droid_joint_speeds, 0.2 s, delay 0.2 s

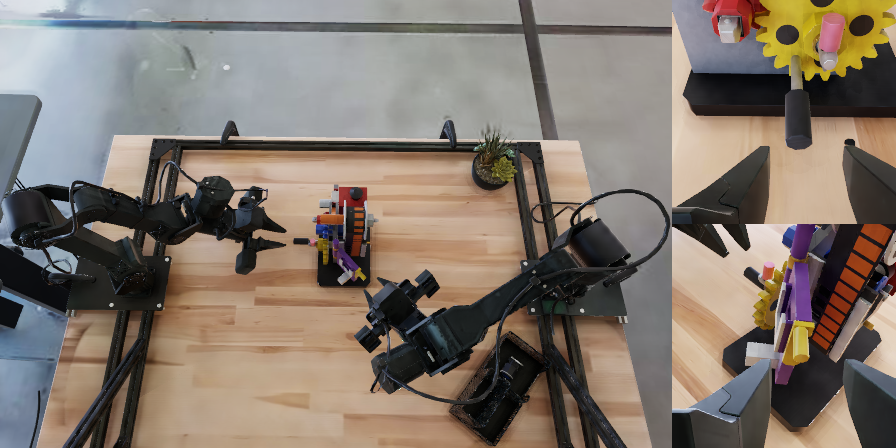R joints 29 108 79 -49 60 64, -49 -55 165, 71 50 -49, 65 -74 19, 29. L joints 30 80 16 31 26 16, 94 144 73, -1 -87 -50, -100 1 0, 29. Camera -300 14 1030, 41 1 -91, 1 -100 0

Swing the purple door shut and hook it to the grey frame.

[-0.07, 0.00, -0.07, 0.17, -0.02, -0.12, 0.72, 0.00, 0.00, 0.00, 0.00, 0.00, 0.00, 0.63]
